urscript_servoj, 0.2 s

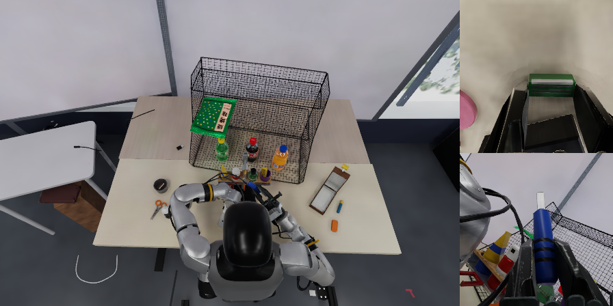R joints 3 -39 19 -23 -6 -36 -2, 242 -49 208, 60 66 44, 38 -73 57, 16. L joints -82 37 -89 -3 22 -38 -68, 217 34 12, -1 0 -100, 41 91 -1, 35. Camera -150 38 1027, 55 1 -83, 0 -100 -1
servoj([0.0566, -0.6842, 0.3320, -0.4091, -0.0972, -0.6234, -0.0430]) # right
rq_move(204) # right
servoj([-1.4361, 0.6404, -1.5496, -0.0590, 0.3923, -0.6565, -1.1868]) # left
rq_move(146) # left

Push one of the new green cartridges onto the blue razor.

servoj([0.0551, -0.7144, 0.3487, -0.4129, -0.0030, -0.6325, -0.0034]) # right
rq_move(255) # right
servoj([-1.4529, 0.6518, -1.5400, -0.0741, 0.3637, -0.6581, -1.2062]) # left
rq_move(255) # left
